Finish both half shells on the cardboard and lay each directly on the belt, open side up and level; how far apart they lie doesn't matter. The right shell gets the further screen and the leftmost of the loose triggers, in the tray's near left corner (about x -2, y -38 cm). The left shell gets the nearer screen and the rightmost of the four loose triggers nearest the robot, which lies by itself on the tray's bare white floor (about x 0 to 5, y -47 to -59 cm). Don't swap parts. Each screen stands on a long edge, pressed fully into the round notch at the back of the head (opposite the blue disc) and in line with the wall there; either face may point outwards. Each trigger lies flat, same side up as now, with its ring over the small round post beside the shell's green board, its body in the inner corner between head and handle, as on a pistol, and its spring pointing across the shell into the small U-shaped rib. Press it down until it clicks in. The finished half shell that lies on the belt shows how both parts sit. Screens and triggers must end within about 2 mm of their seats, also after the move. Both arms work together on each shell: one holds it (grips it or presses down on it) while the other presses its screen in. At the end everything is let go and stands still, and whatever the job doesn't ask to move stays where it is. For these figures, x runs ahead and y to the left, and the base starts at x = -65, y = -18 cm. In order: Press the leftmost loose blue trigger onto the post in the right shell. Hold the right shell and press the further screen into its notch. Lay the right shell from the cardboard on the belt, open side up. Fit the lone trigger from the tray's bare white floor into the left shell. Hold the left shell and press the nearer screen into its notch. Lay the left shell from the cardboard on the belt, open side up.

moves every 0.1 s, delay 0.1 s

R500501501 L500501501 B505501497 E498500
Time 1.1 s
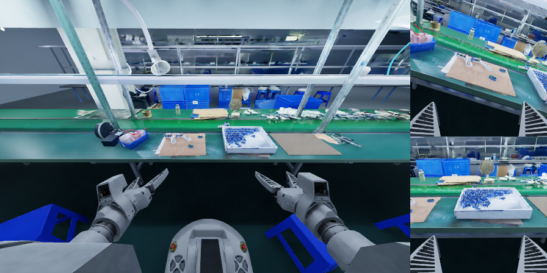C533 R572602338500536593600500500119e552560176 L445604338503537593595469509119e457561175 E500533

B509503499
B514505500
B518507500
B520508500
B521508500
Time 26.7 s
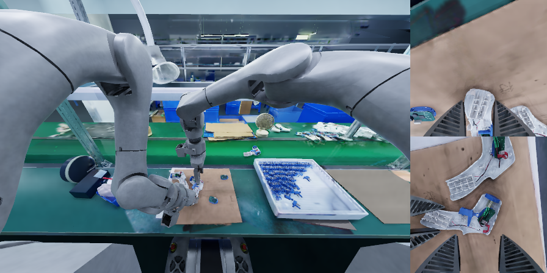C533 R497634354508600499513500599060e549515322 L486649334521586546408502539041e468500319 E500533

R521493505500465497500
R522495505500465497500
R521497505500465497500
R521497505500465498500e525482498
R521499505501466498500e528484498
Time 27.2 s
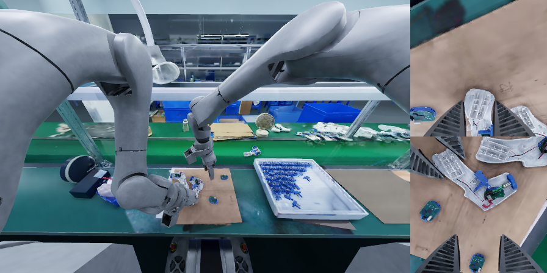C533 R508633358513599508452499588060e558502322 L486649334521586546408502539041e468500319 E500533

R524502504501467498500
R523503504501466498500
R521502504501466499500
R521503504501466499500
R522505504502466499500
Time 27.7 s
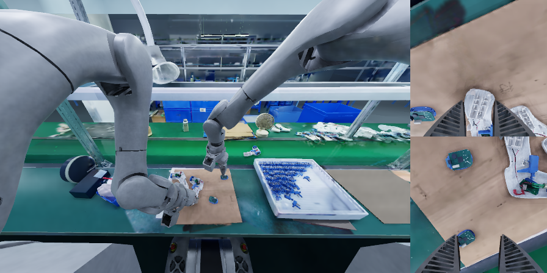C533 R520634363509598519410500543060e570494319 L487649334521586546408502539041e468500319 E500533

R521506504502466499500e526493494
R521507504502467500500e526496494
R517507502501476501500
R511504500500484500500
R504501500500492500500
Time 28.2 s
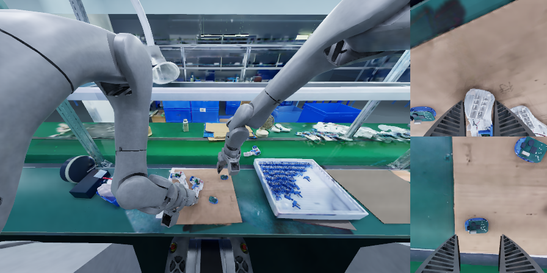C533 R530638366498597525400500491060e580490316 L487649334521586546408502539041e468500319 E500533

hold
hold
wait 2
R500502500500501500495
R501503500500501500495
R501508501500501500493
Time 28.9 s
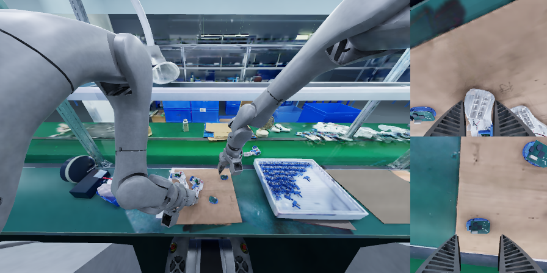C533 R531638366497597525401500486057e581490316 L487649334521586546408502539041e468500319 E500533

R501514501
R501520501
R500525500e503523508
R499524500e504524508
R498521499
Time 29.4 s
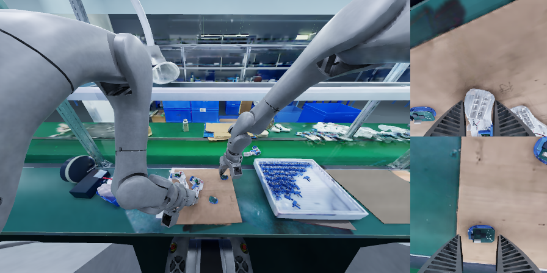C533 R532646366498597525401501487052e581495318 L487649334521586546408502539041e468500319 E500533

R497513500
R497508500
R497504501500500500495
R498502501500500500495
R498501500500500500490
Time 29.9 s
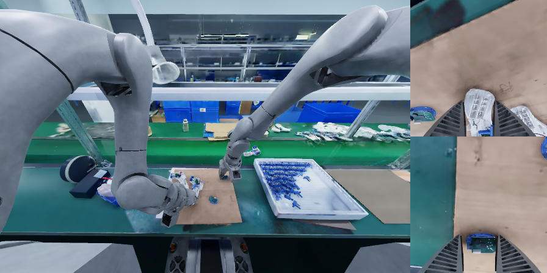C533 R532650366498597525401501487050e581500320 L487649334521586546408502539041e468500319 E500533

R498501499500500500490
R498501499500500501490
R498501499500500501490
R498501499500500500495
R498501500500500500495
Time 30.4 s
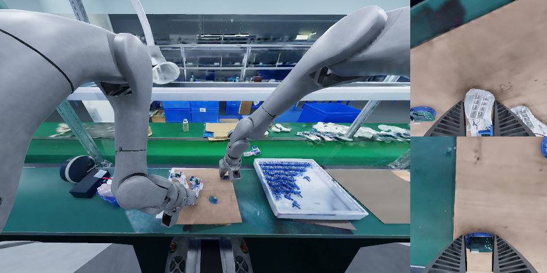C533 R532650366497597525401500487040e581500320 L487649334521586546408502539041e468500319 E500533

R498500500500500500495
R499500499500501500505
hold
hold
hold
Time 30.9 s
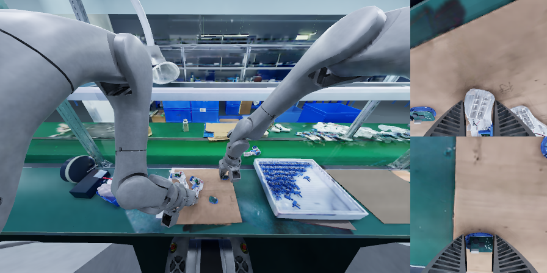C533 R532650366498597525401501488040e581500320 L487649334521586546408502539041e468500319 E500533

hold
R499494500
R499488500
R497477499498504501500
R496470498496508502500
R493475496492517503500
R491482495488526504500
R488489494486530506500e513519503
